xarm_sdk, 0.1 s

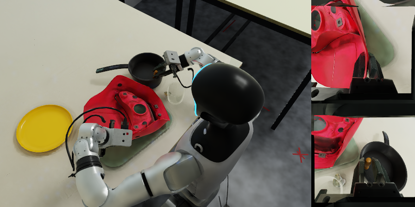R 371 -150 106, 53 73 -43, 85 -43 32, 16. L 254 137 83, 3 -45 -89, -63 69 -37, 7. Camera -139 338 893, 42 -40 -81, -69 -73 0
right.set_servo_cartesian([370.9, -150.1, 106.2, 143.6, -57.9, 95.2])
right.set_gripper_position(171)
left.set_servo_cartesian([254.4, 137.0, 83.0, -157.6, -15.1, -143.7])
left.set_gripper_position(73)

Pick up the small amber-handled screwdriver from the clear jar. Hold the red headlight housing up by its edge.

right.set_servo_cartesian([370.9, -149.9, 106.1, 143.5, -58.0, 95.4])
right.set_gripper_position(330)
left.set_gripper_position(0)
